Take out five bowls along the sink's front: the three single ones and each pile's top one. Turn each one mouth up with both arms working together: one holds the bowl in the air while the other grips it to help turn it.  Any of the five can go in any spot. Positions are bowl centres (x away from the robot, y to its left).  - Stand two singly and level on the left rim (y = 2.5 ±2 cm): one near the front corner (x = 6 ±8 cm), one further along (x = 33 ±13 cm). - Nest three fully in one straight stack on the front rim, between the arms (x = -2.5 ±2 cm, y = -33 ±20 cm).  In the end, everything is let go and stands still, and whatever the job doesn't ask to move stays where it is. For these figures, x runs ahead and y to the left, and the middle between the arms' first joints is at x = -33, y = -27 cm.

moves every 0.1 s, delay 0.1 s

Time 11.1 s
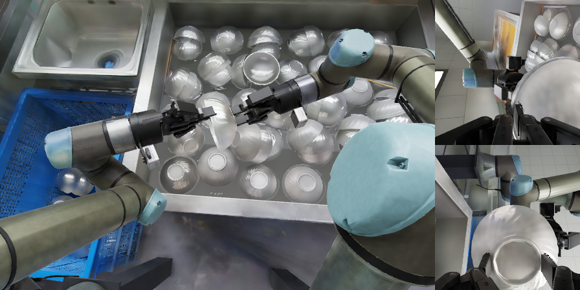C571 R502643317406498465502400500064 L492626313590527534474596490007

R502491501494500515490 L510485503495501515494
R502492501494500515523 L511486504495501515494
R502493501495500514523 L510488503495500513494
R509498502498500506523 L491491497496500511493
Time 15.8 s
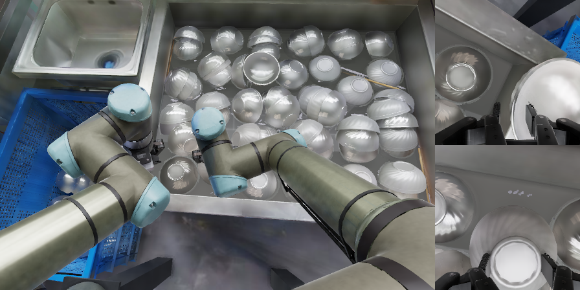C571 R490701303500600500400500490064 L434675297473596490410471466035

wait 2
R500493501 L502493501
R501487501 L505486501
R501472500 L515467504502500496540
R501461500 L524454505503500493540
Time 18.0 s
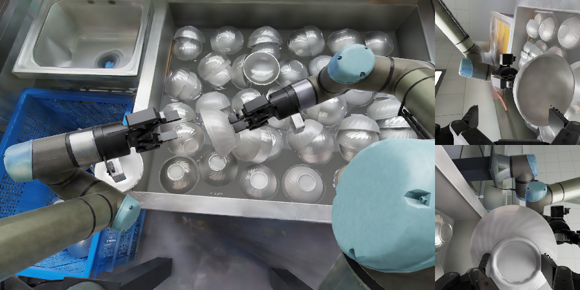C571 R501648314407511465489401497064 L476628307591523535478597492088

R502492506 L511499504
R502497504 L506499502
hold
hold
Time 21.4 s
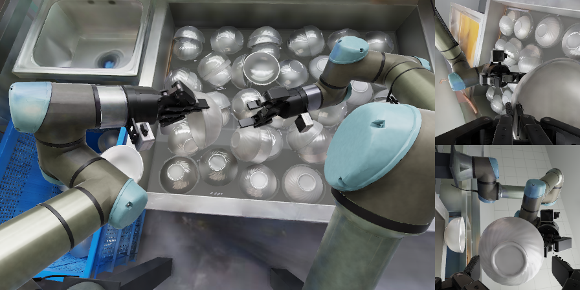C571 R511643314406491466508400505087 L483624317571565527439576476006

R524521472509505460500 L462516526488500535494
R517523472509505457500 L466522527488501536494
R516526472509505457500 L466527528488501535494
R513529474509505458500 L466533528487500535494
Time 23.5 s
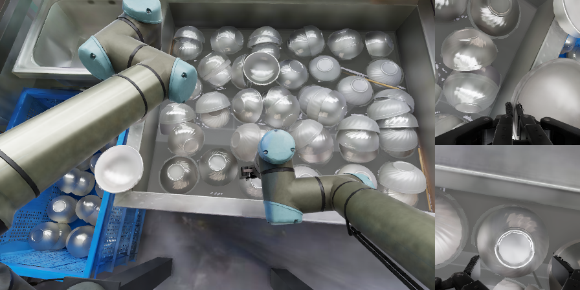C571 R527703290500600500400500490087 L438669347474596490410472466006

R499520497 L498512498501500501494
R498523497 L499514498
R498520498 L499514498
R499515499 L501512499
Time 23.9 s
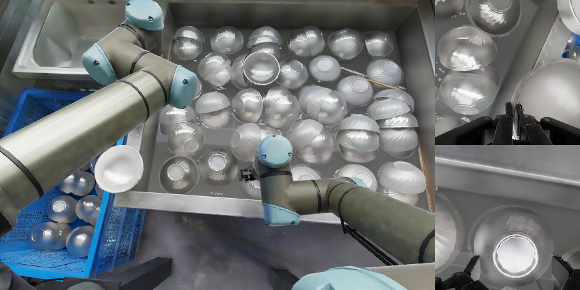C571 R526710289500600500400500490087 L437673347473596491410472466006

R500508499 L500508500
R500505499 L500506500
R499500499500500500460 L500503499500500500528
R499499500500500500460 L500501499500500500528
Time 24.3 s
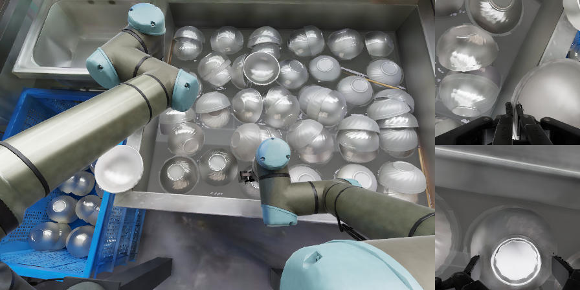C571 R526713289500600500400500490087 L437675347473596491410472466006

R500497500500500500460 L500500499500500500528
R500497500500500500460 L501499500500500500517
R500497500500500500460 L501499500500500500505
R500499500500500500460
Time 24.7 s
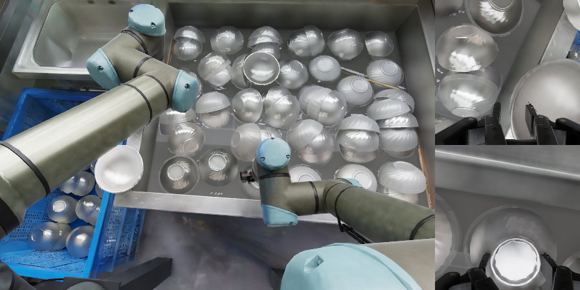C571 R526712289500600500400500490064 L437676347473596491410472466034

R500499501500500500460
hold
R500492501 L503492500
R500486501 L506484500
R500467503 L516466492501500498540
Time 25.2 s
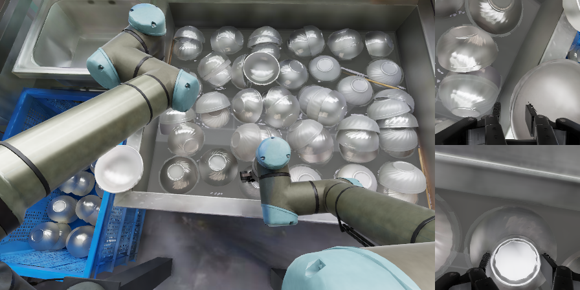C571 R526711289500600500400500490064 L438674347473596491410471466034

R500454505 L525453484502500496540
R501434507500499504490 L533449474506500484540
R502426508499498509490 L534455471509500474540
R505428510496497521490 L532463470512501465529
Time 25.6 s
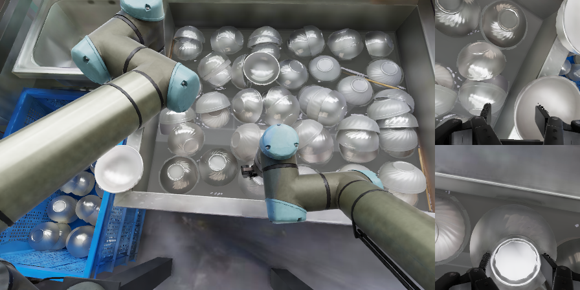C571 R526693290497600499401497490064 L447659341484599495408483465065

R507438511494496530490 L529468473513501464517
R507449512492495538490 L527473474513500463500
R505453512492495539490 L528473474513500463500
R502458515492495539490 L528474473513500463500
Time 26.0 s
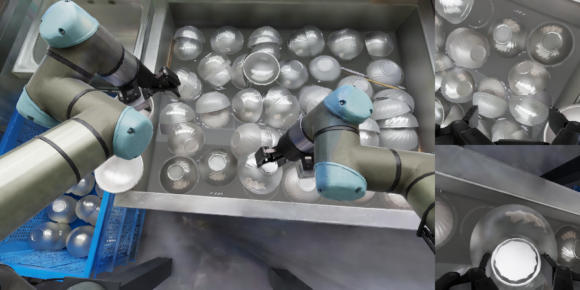C571 R528671294460591489410459487064 L459648331530595512411532467088

R500461517492495539490 L528474472513500463500
R493465520492494539490 L528475472513500463500
R490468522492494539490 L529475472513500463500
R482474525492494539490 L530478471513500464500
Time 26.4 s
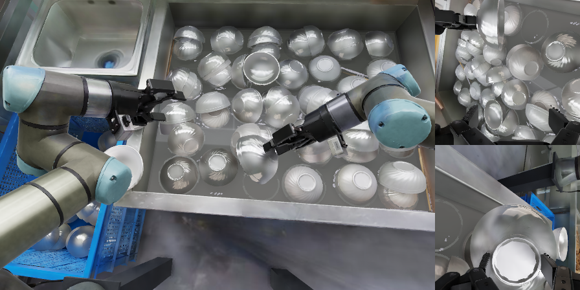C571 R527656301420554474447416489064 L471636320573562528441578478088

R479477528492495539490 L530480472512500466500
R484487519495497524490 L521488480508501477500
R480487521496498518490 L525488480506501482500
R473485524496497516490 L531486478505501484500
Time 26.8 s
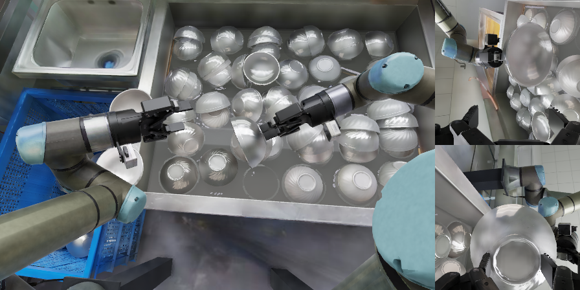C571 R521650308408521467479402495064 L479631313588533534469595489088

R471484527497498515490 L533489480504500487500
R479490518499499507490 L524496490502500494500
R490495507 L512500498
R495498504 L505500499
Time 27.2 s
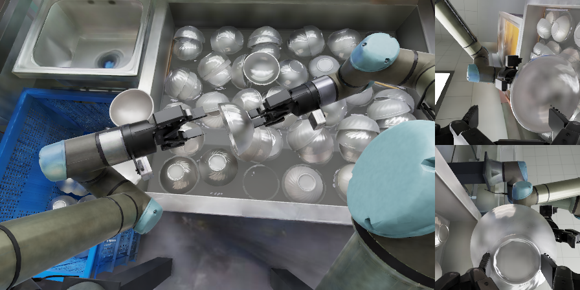C571 R512645316407507465493400497064 L490627307592519535482598494088

hold
hold
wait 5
L507501503500500500460
L513503505500500500460
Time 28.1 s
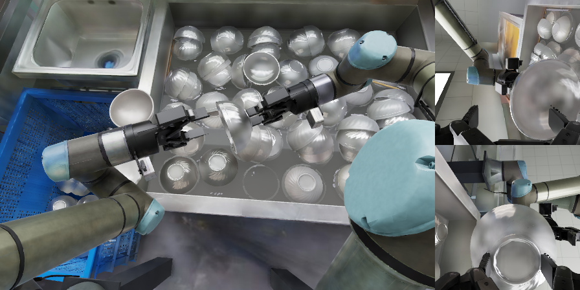C571 R512645316407507465493400497064 L490627307592519535482598494087

L524505509500500500460
L528507511499500500462
L525506510499500500477
L518505507500500500487
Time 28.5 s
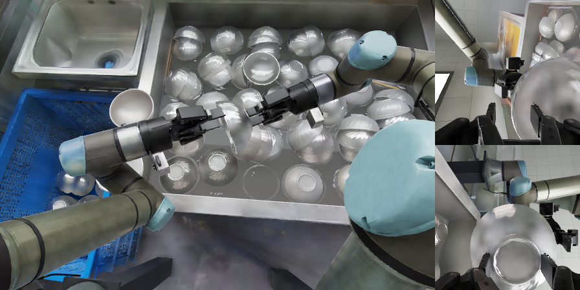C571 R512645316407507465493400497064 L499629311592519534482598493037

L509502503500500500463
L505501501500500500466
L501500500500500500466
L501500500500500500481
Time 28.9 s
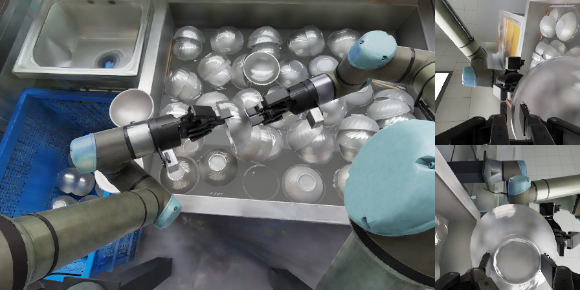C571 R512645316407507465493400497064 L501630312592519534482598493013

L500500500500500500494
L500500500500500500494
R500499500499500502490 L501498500500500502494
R500498499498500503490 L502496501499500503494
R501496500497500507490 L505492502498500507494
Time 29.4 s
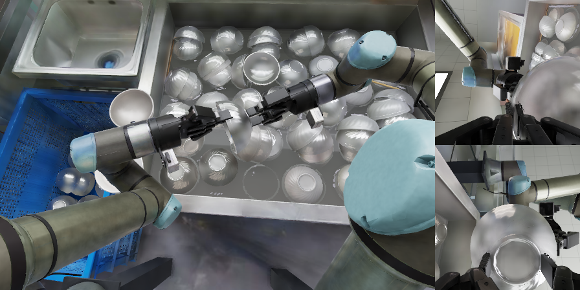C571 R512645316407506465495400498064 L501630312592520534481598493006

R501494500496500510490 L506490502496500510494
R501492500495500514490 L509487503495500514494
R502491500495500516490 L510485503495500516494
R502492501495500515524 L511486504495500515494
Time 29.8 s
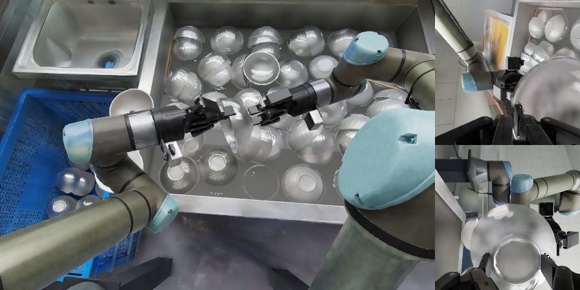C571 R512642316407488465511401504064 L504625313587537532465593487006

R502492501495500514524 L511488504495500514494
R510496501497500507524 L494492493495499512494
R517499501499500502517 L477493482495499512494
R535506495503501490505 L472501472490497521494
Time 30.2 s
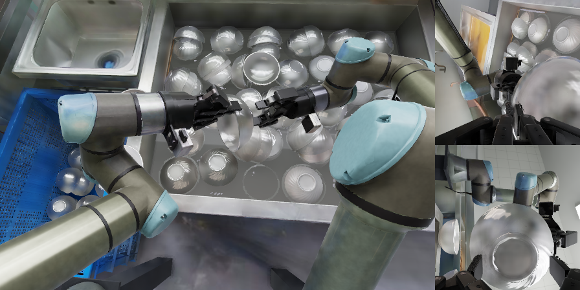C571 R514640316409476466522403509085 L504623312580552530452586481006

R547509488504502481500 L481508471486496530494
R552512480507503469500 L490516471483494536494
R547514478508504464500 L492521473483494536494
R541515476509505460500 L494528473482494536494
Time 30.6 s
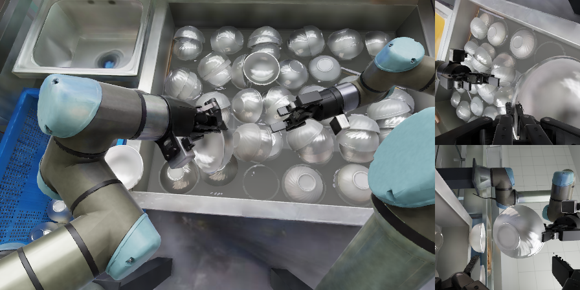C571 R529645312406503467496400502087 L497627301553582521427557464006

R540517477509505460500 L495531472483495535494
R537519476508505459500 L494539472483494535494
R537522476509504459500 L494542472483495535494
R535525475509505459500 L491549469483495533494
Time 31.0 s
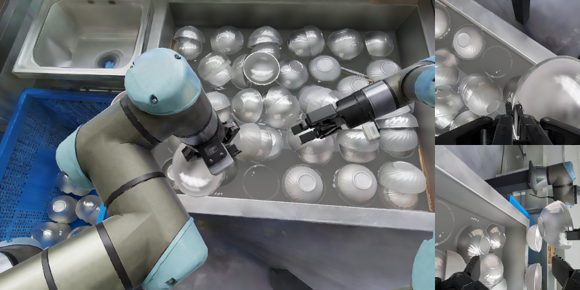C571 R544651304419553476447416492087 L495639291511599502414510450006

R535526476509504460500 L489554466485495531494
R532529478508505460500 L487557466491497520494
R530532479508504460500 L488555469496499510494
R527540480509504461500 L492543480
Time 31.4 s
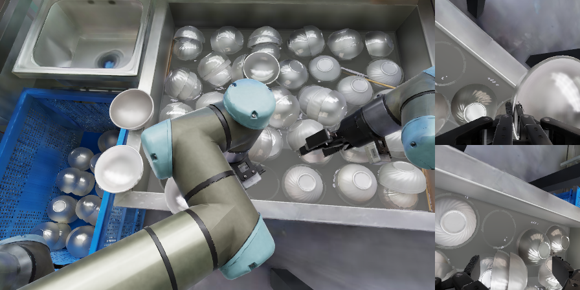C571 R558663295461592490409460488087 L490661278477596485420473447006

R526545480509504462500 L497530490
R521560483506503472500 L500514498
R517569486504502482500 L499506499
R509572492501501493500
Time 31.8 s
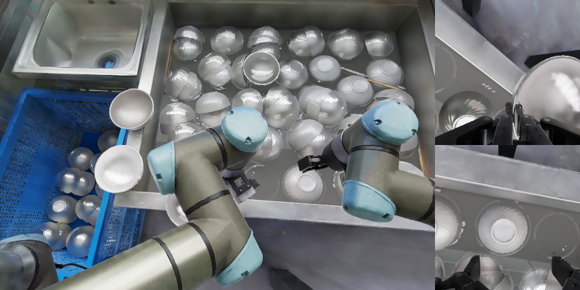C571 R565680289496600499401496489087 L489669276477596485420472447006

R504564495
R501545498
R500531498
R501512499
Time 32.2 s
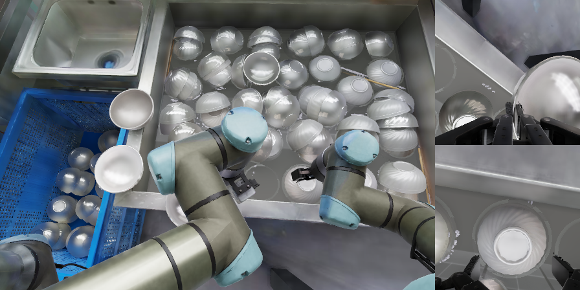C571 R567701288500600500400500490087 L489669275477596485420472447006

R500506499
hold
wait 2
R501505499 L500504500
R501511497 L500507500
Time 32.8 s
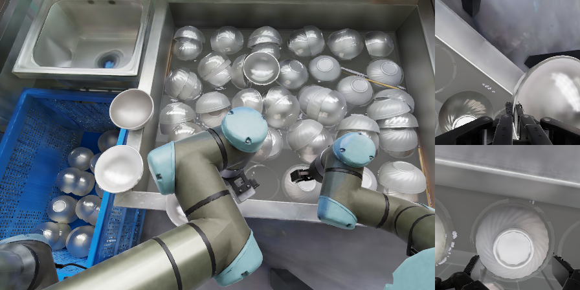C571 R567704288500600500400500490087 L489669275477596485420472447006

R501519497 L500512500
R500522497 L500513500
R500519498 L500513500
R500514498 L500511500
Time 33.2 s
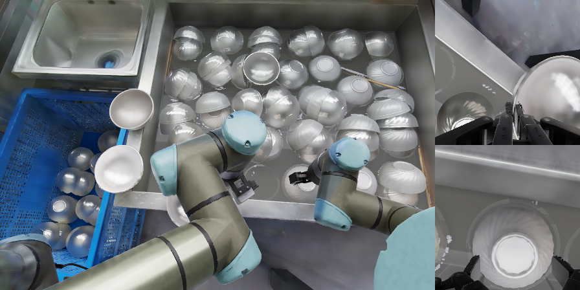C571 R567710287500600500400500490087 L489673275477596485420472447006

R501507499 L500508500
R501504500 L500505500
R501500500500500500460 L501502500499500500528
R500499500500500500460 L501500500499500500528
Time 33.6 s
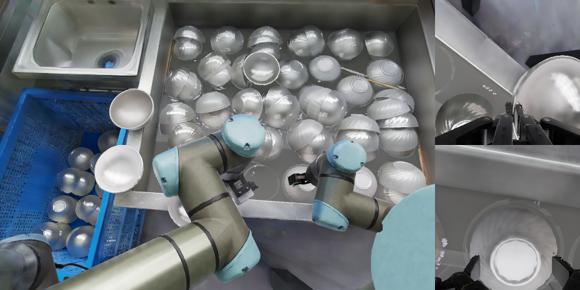C571 R567713286500600500400500490086 L489675275477596485420472447006

R500497500500500500460 L501499500499500500528
R500497500500500500460 L500499501500500500518
R501497500500500500460 L500499501500500500505
R501498501500500500460
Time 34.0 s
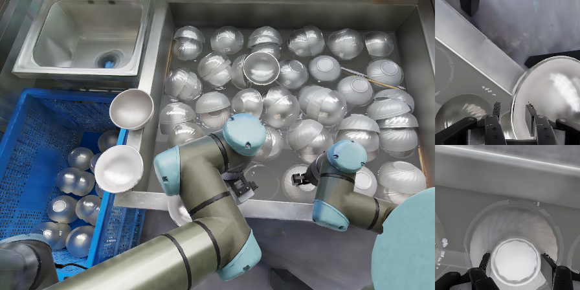C571 R567712286500600500400500490064 L489675275476596484420471447034

R500499501500500500460
hold
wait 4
R501493500 L502494501
R501487501 L503489502
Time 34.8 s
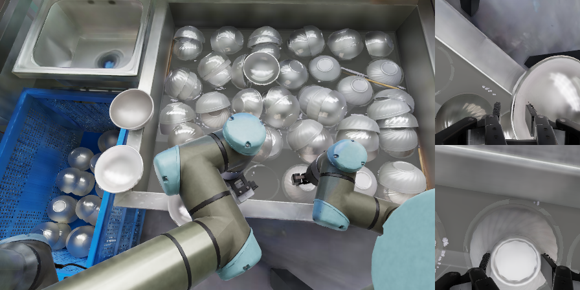C571 R567712287500600500400500490064 L489675275476596484420471447034

R501469502 L505473508501500498500
R500457503 L507462512503500496500
R499437504500500501490 L508456516508501485540
R498428505 L507461516512502477540
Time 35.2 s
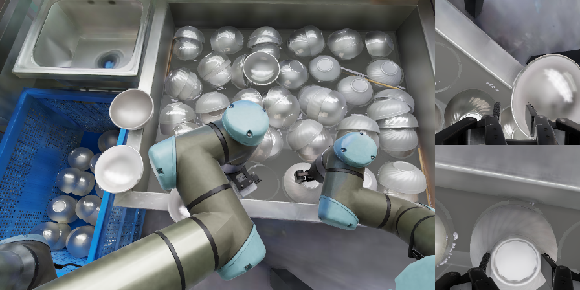C571 R567700287500600499400500490064 L491666278480597486419476447034

R498423508498498511490 L505467516514503470540
R497426510496497520490 L505472515515504470540
R496436513494496531490 L504475514515504470529
R493444514493496534490 L503475514515504470517
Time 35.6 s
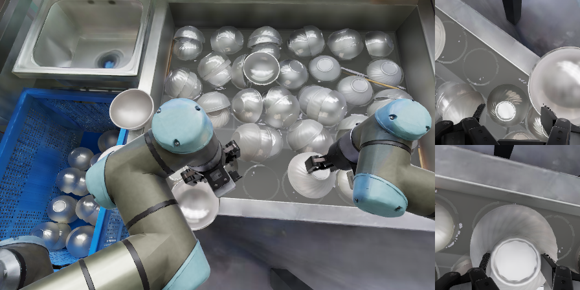C571 R566674290483598495402483488064 L493654285515599505415515449077

R487455516493495537490 L503476515514503470500
R481460518492495537490 L503476515515503470500
R474468520492495538490 L504476515515503470500
R471472522492495538490 L504476515515504470500
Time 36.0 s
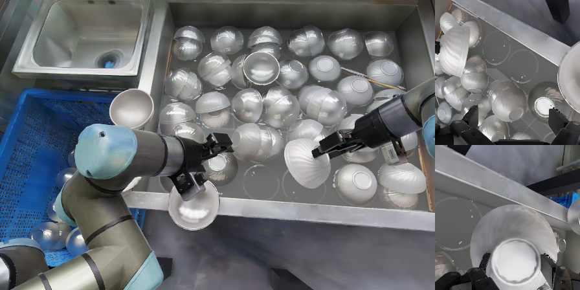C571 R560657296442580483421440487064 L495645290551583521427555460088

R465479523492495537490 L504477516515504470500
R462483524492495537490 L503478517515504470500
R455488525492494536490 L504478518514504471500
R452490526493495536490 L505479519514504471500
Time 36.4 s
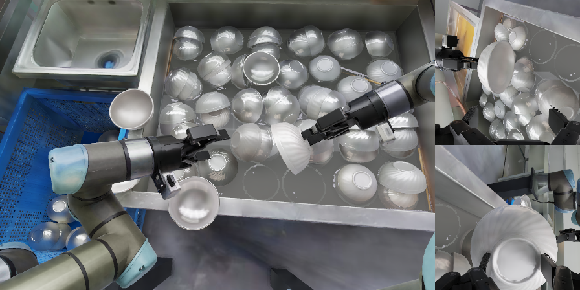C571 R547649304414542471459409491064 L496635297579552532453585477088

R449491526494496528490 L510479520512503476500
R450491525496497521490 L513481522509502480500
R462493517498498510490 L514488517505501489500
R474495512499499505490 L512496511502501495500
